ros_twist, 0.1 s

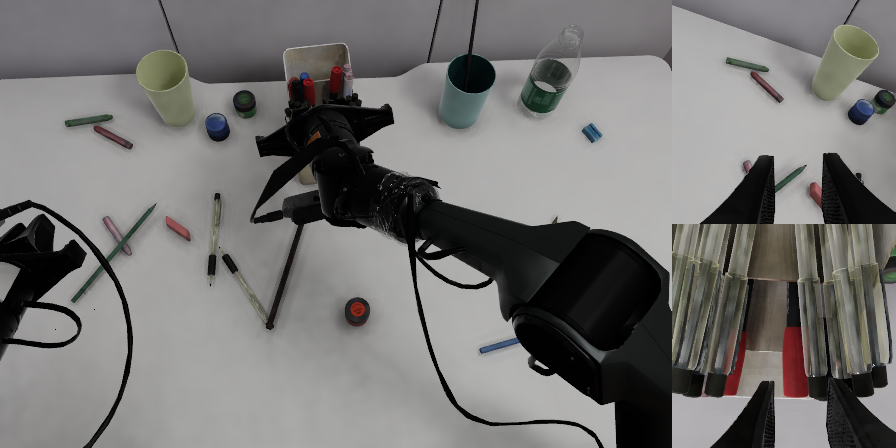R 467 5 148, 78 13 -61, -21 98 -6, 20. L 277 305 230, 87 0 -49, 17 -93 32, 21. Camera 18 0 838, 39 -2 -92, -4 -100 0

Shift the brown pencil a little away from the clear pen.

right_twist: {linear: {x: -0.040, y: -0.011, z: 0.047}, angular: {x: 0.02, y: 0.03, z: 0.06}}
right_gripper: {position: 0.021}
left_twist: {linear: {x: 0.000, y: 0.000, z: 0.000}, angular: {x: 0.00, y: 0.00, z: 0.00}}
left_gripper: {position: 0.021}
